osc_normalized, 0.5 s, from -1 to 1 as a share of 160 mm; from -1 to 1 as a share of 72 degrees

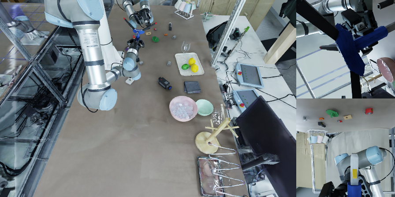R 299 -85 308, 11 99 0, -99 11 5, 20. L 374 -34 381, 15 -98 -11, 38 17 -91, 28. Camera 439 -1150 1009, -3 58 -82, 100 6 0

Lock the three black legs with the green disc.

[0.000, 0.000, 0.000, 0.000, 0.000, 0.000, 0.99, -0.017, 0.413, -0.052, 0.050, 0.047, 0.034, 0.37]
